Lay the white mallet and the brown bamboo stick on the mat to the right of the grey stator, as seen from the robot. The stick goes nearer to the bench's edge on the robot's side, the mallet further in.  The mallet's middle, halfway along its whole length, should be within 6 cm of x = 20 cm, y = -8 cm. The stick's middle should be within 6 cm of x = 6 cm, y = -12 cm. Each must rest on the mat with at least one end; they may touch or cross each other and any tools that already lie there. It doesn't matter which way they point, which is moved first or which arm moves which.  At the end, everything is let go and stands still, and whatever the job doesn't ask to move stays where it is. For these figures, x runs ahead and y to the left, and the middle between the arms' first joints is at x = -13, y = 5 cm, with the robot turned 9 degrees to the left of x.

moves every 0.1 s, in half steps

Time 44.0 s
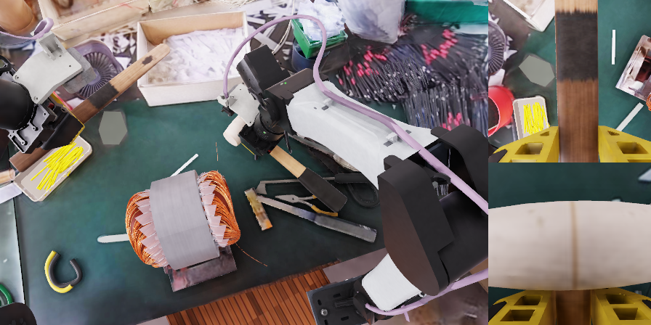C572 R506668318480597515564501577022 L437619305526594524571499430025

R479538526511502513490 L517508482
R480528522510500511490 L512504487
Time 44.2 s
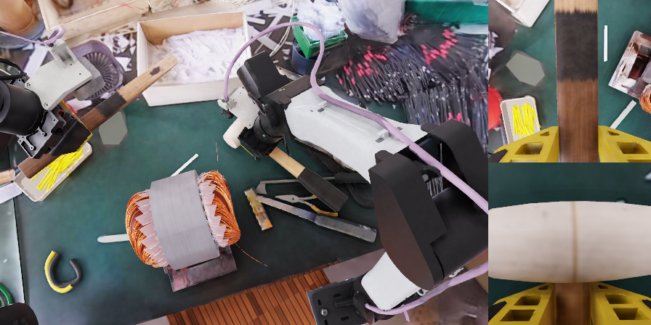C572 R506671319479596516564501577022 L438622303527594520570495429025

R482516520508500510490 L505486495508502502490
R483510518508500510490 L502478499512502503490
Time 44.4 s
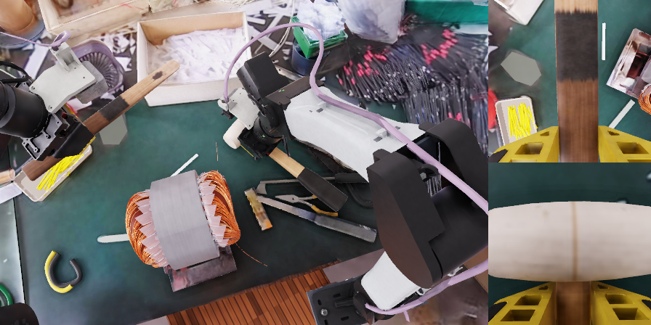C572 R506671319479596516564501577021 L438624303527594519570494429025

R483510518508500510490 L502472499514502504490
R483510518508500510490 L501472496512502503490
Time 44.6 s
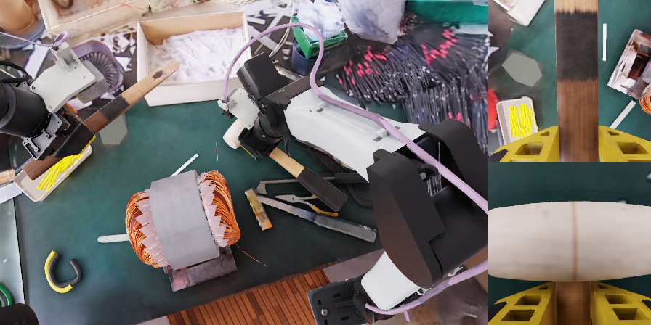C572 R506671319479596516564501577021 L438624303527594519570494429025

R483508518508500510490 L501472496512502503490
R483508518508500510490 L501472496512502503490
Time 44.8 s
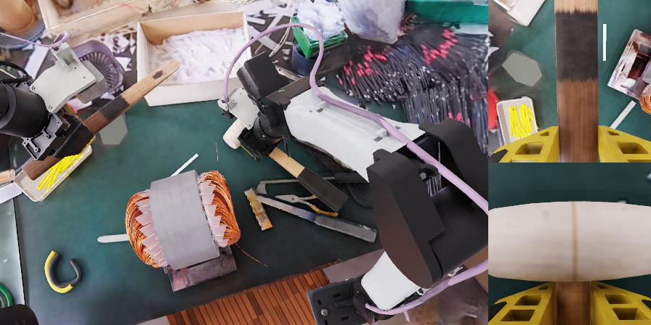C572 R506671319479596516564501577021 L438624303527594519570495429025

R483508518508500510490 L501472496512502503490
R483510518508500510490 L501472496512502503490
R483508518508500510490 L501472496510502503490
R483508518508500510490 L501472496510502503490
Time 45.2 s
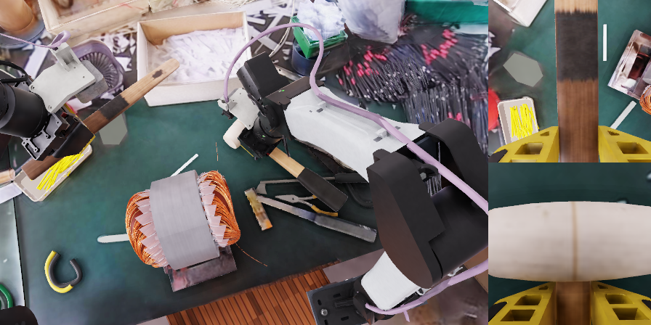C572 R506671319479596516564501577021 L438623303527594520570495429025

R483508518508500510490 L501476496510502503490
R483508518508500510490 L501480498508502502490
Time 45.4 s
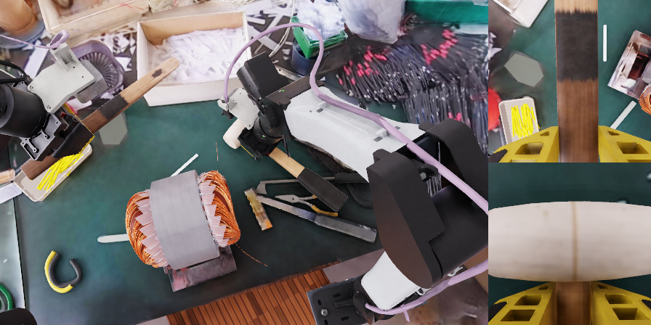C572 R506671319479596516564501577021 L438622303527594521570496429025

R483510518508500510490 L501480498508502502490
R483508518508500510490 L501482498508502502490
R483508518508500510490 L501482498508502502490
R483508518508500510490 L501482498508502502490
R483510518508500510490 L501482498508502502490
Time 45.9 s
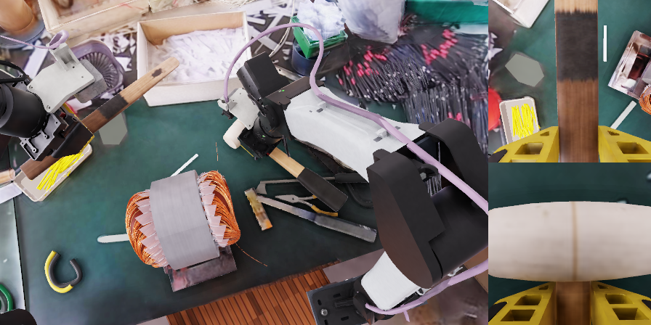C572 R506671319479596516564501577021 L438622303527594521570496429025

R483508518508500510490 L501482498508502502490
R483508518508500510490 L501486498
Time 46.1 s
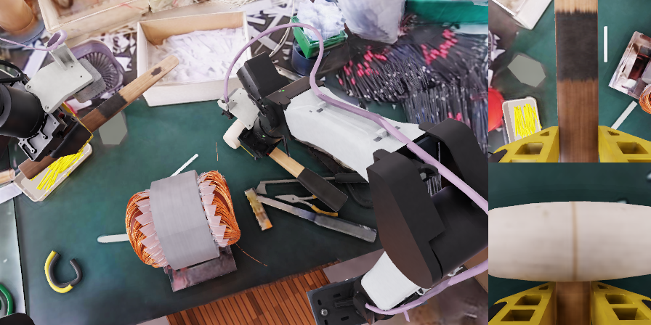C572 R506671319479596516564501577021 L439621303526594523570498428025

R483508518508500510490 L501492498
R483508518508500510490
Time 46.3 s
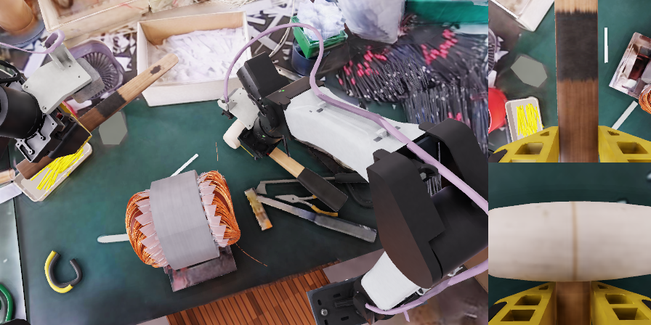C572 R506671319479596516564501577021 L439620302526594524569499428025

R483508518508500510490
R483508518508500510490
